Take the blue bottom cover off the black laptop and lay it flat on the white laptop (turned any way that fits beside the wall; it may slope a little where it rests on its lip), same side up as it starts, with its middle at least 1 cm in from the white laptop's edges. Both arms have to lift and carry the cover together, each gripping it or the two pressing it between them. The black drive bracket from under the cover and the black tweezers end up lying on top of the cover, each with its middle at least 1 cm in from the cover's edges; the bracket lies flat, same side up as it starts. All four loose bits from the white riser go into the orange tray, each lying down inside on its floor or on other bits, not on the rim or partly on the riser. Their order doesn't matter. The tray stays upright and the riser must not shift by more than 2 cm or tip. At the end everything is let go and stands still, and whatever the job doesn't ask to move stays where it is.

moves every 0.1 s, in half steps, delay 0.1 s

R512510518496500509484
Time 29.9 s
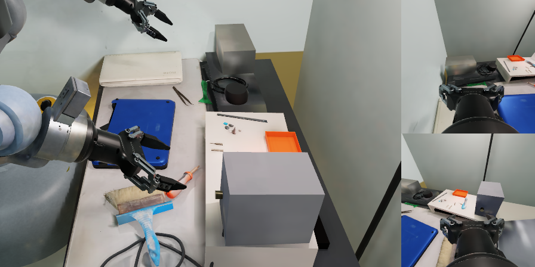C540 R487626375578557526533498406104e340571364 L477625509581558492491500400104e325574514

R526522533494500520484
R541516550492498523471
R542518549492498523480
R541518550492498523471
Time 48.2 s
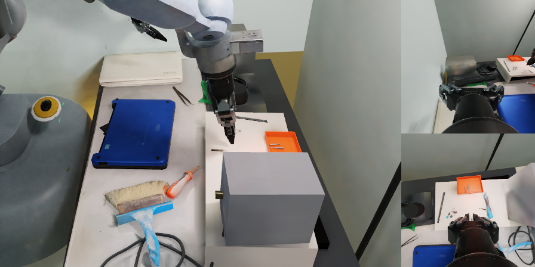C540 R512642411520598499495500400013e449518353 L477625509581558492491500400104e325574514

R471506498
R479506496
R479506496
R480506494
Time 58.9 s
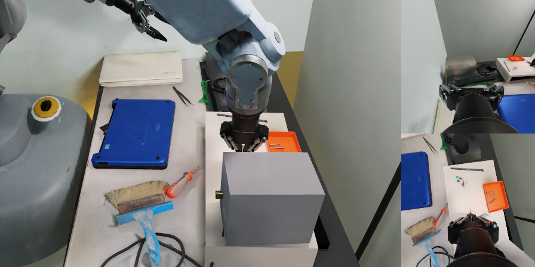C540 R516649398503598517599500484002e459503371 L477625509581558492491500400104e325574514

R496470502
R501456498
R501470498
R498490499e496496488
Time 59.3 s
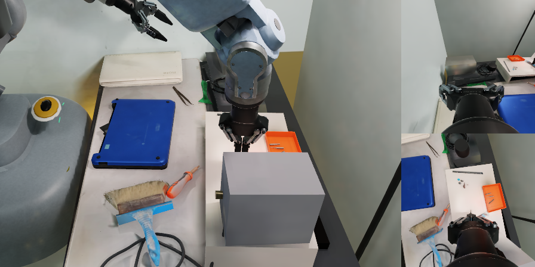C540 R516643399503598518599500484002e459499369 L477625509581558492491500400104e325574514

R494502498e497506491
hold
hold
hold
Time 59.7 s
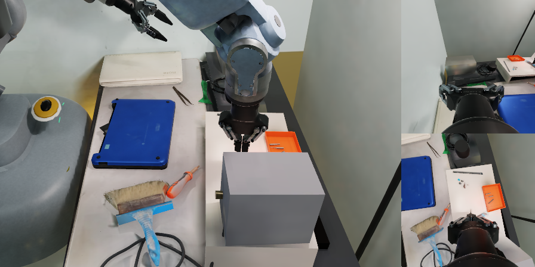C540 R516642399503598517599500484002e459499368 L477625509581558492491500400104e325574514

hold
R521500504
R544498509
R552494512501512498498
R546494510502524497498
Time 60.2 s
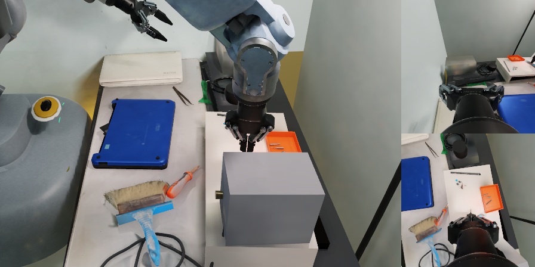C540 R520642400502598517598501483002e459501370 L477625509581558492491500400104e325574514

R536498507502530497498
R534500510504534498498
R532500509504536498498
R534500506502534497498
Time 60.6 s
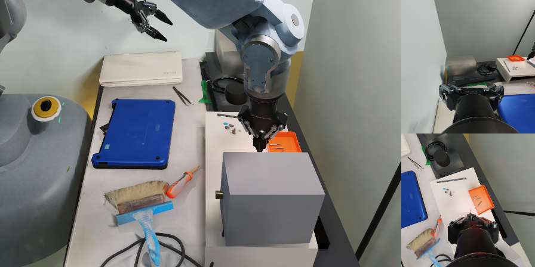C540 R527642402507598518592500461002e460504371 L477625509581558492491500400104e325574514

R534498506504534498498
R533498507504536498498e495522492
R533498507502536497498
R531500508504536498498
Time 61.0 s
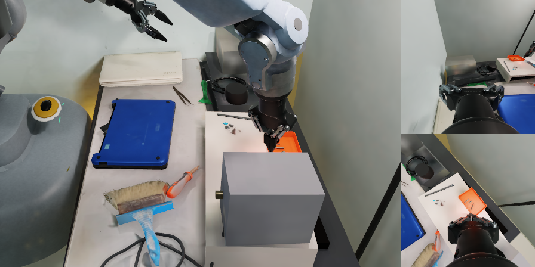C540 R533642403513598517580500439002e459508370 L477625509581558492491500400104e325574514

R530502505504534498498
R528506504504532498498
R522522507501518498498
R517534506e507532540
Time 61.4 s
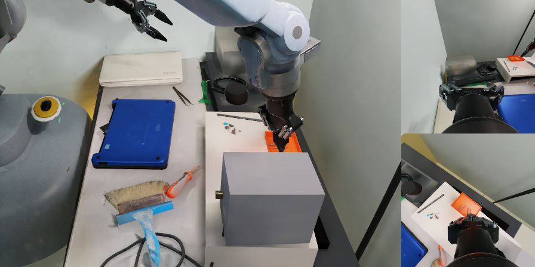C540 R539643404518597515564500423002e459512371 L477625509581558492491500400104e325574514

R511528505e507522538
R510512495
R508504495
R503502502500500500514
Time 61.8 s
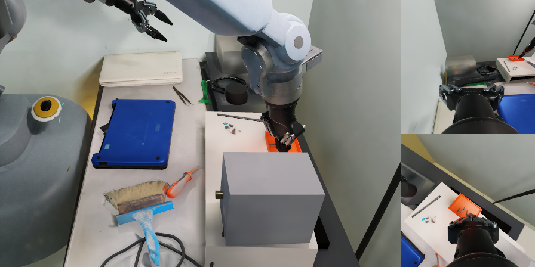C540 R541648404519597515563500422002e459516376 L477625509581558492491500400104e325574514

R501500503502500501511
R501498503500500500509
hold
hold
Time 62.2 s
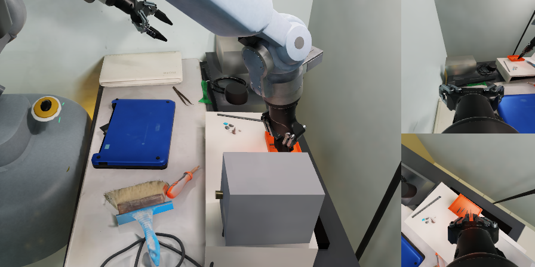C540 R541648405518597515563500422013e460516376 L477625509581558492491500400104e325574514

hold
hold
R498474499
R497448498
R498458499
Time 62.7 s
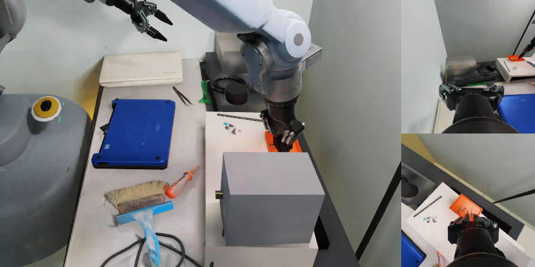C540 R540645404518597515563500422013e460514375 L477625509581558492491500400104e325574514

R498486503
R492504505
hold
hold
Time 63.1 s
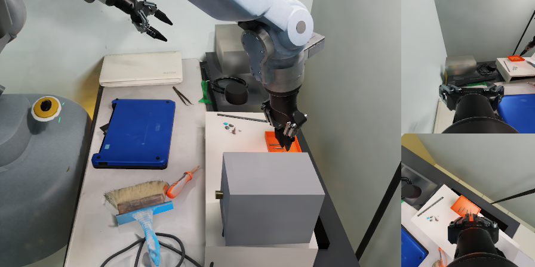C540 R540641404519597515563500422013e460510373 L477625509581558492491500400104e325574514

hold
hold
R473500504505502496509
R446500510510504492509
R424500518512504493514
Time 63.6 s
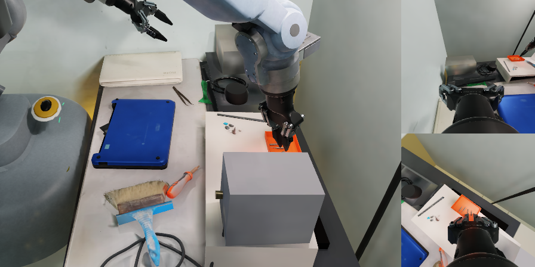C540 R538641404522596516562499421018e458508369 L477625509581558492491500400104e325574514

R418500531512504493510
R418498531512502493513
R419500526512502493509
R422498526510504492513
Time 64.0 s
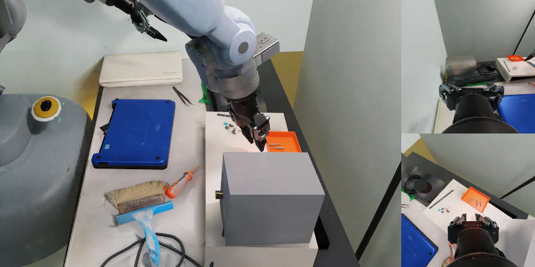C540 R524641407528593522559501419033e452504355 L477625509581558492491500400104e325574514

R420498524510504492509
R419498526512504493513
R421500523512504493509
R420502520510504492514
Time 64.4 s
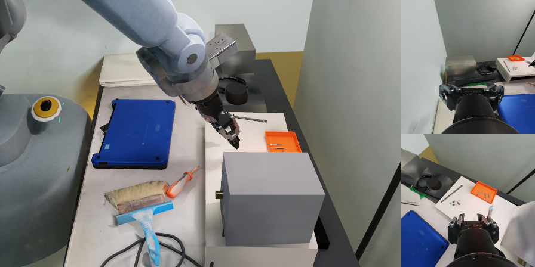C540 R510640410536589527555503417047e445504344 L477625509581558492491500400104e325574514

R419504519510504492510e458522454
R416504519510502492514e457526456
R418506521512504493509
R421506523512504493512
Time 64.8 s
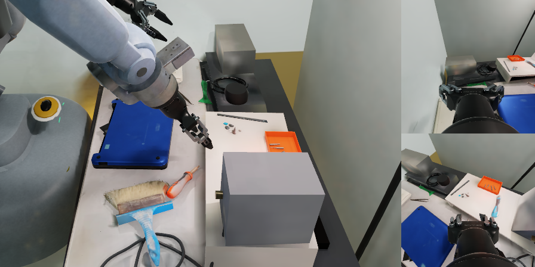C540 R496641413543585531552504415063e438507336 L477625509581558492491500400104e325574514

R421510518510504492508
R421514516510504492512
R421516516510504492508e467538481
R421518516509504494511e466544483
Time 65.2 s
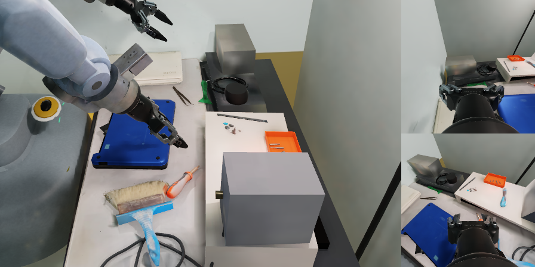C540 R482642416550579535550507414076e433512333 L477625509581558492491500400104e325574514

R423520517510506495507
R424518518512506493511
R425520513510504492508
R450516508505502496505
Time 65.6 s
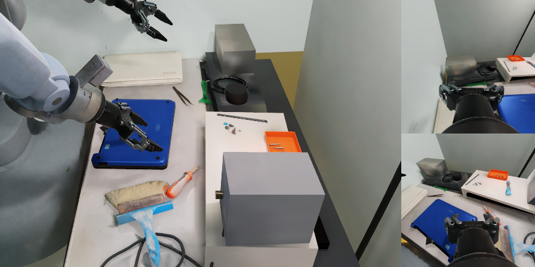C540 R468645419557573538547510412088e428520331 L477625509581558492491500400104e325574514

R456514509504502498508
R461508513506502494507
R451514513507502497505e476536496
R468510508e476526494
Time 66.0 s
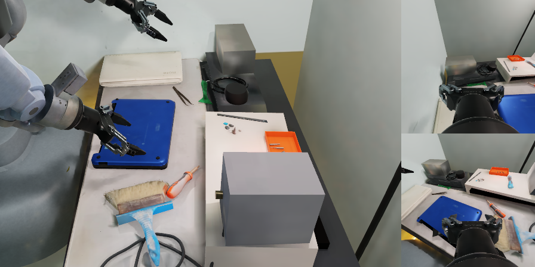C540 R459647420559570540546512412097e426526331 L477625509581558492491500400104e325574514

R480506501502502497506
R484504502502502497506
R478508505503502499500
R481506507504500498500e479518496
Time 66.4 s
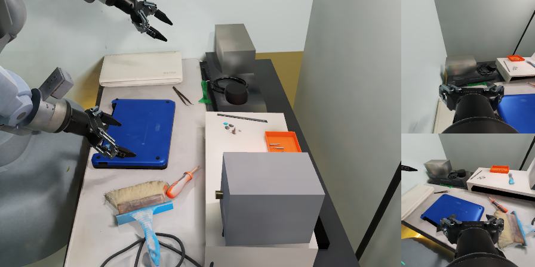C540 R455649421561568540544513411102e422530331 L477625509581558492491500400104e325574514

R482506505e474518493
R484506499501502498500
R487504501
R488504504501500498500
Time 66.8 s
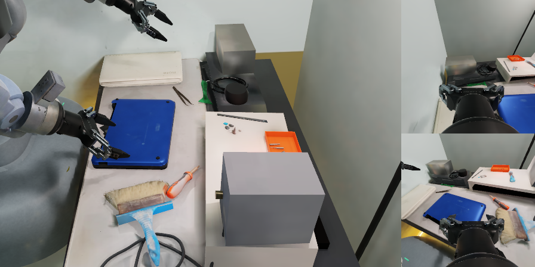C540 R451650422562567541544513411103e419533330 L477625509581558492491500400104e325574514

R494502506e486510496
R496502502e486506496
hold
hold
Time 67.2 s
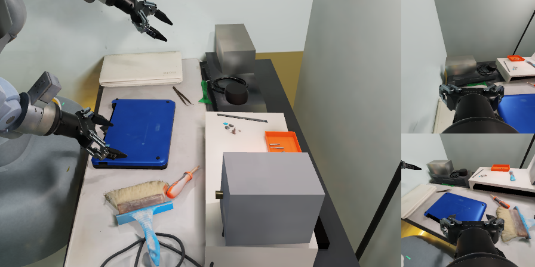C540 R450650422563566541544513411103e418534330 L477625509581558492491500400104e325574514

hold
L500502496500502500500e503502499
L501508484501508503500e506504499
L501518469503516507500e512508496
L499526457505524508500e520512494
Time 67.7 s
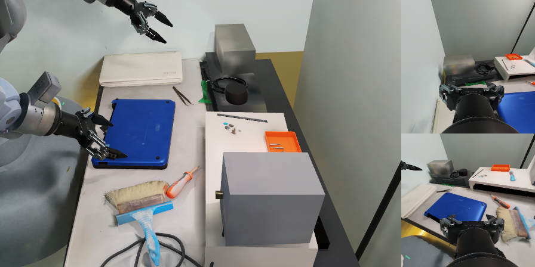C540 R450650422563566541544513411103e417534329 L477626506580559489486501401104e326575514

L495536445502530511500e523514494
L486546441502532516500e529516492
L479552444502532518500e532516492
L471554445503532521500e533516490
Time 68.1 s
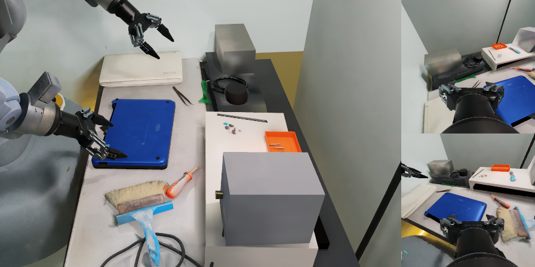C540 R450650422563566541544513411103e417534329 L474634495570567474465501406104e330577513

L463554450501532524500e535516490
L460550455498530525500e534516491
L460546467499524523500e532514492
L460540474500520522500e529512492
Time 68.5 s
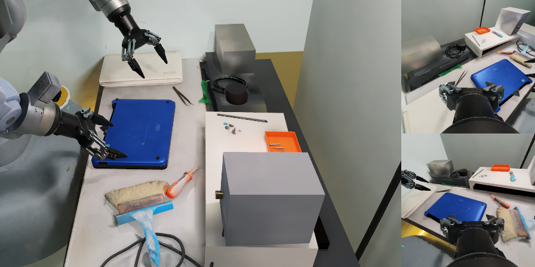C540 R450650422563566541544513411103e417534329 L465645485550577461445493417104e337580511

L464530479499516521500e523510494
L472520484499512516500e520508494
L487510491501506510500e514504497
L497504498e506502499
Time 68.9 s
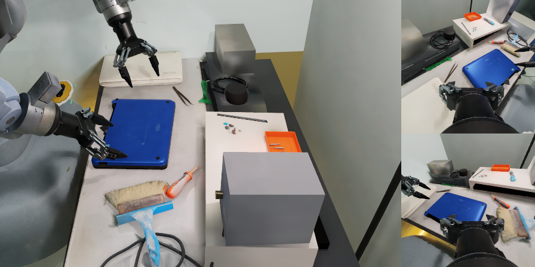C540 R450650422563566541544513411103e417534329 L458651481535583456438486423104e341582510

L501500498
hold
hold
hold
R496510502 L497510501499498502467
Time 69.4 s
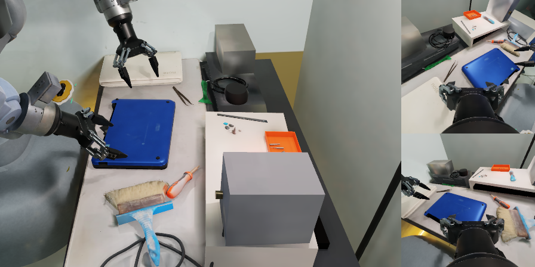C540 R450650422563566541544513411103e418535330 L458651481534583456438485423104e342582509

R495522504 L492518505499494502467
R495524504 L495520504499494502460
R499518502e483520501 L494518501496496502460
R501516503e478518498 L497516501497496501460e500498512
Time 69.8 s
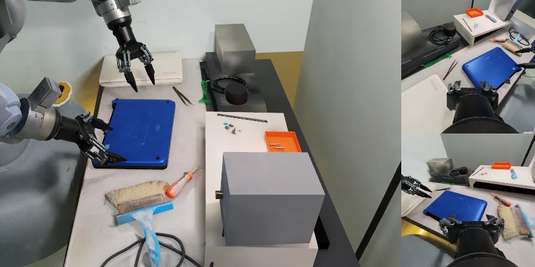C540 R449653422563566541544513411103e417537331 L457654481534583457440484422062e341582508

R500516500 L501516503499496502460e499498516
R500518500 L496520500500498504461
R500518504 L497520498499496502473
R500518507e485520505 L500520496499494502489
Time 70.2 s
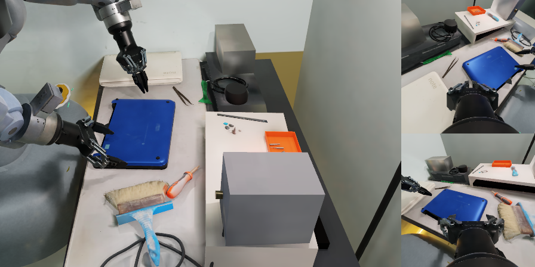C540 R449657422563566541544513411103e415540331 L457657481534583457442482420006e341582509

R500518507e482520502 L497524493498494503500e501500506
R498516506 L498522496e503500514
R500514507 L498516496
R500508514 L499508490
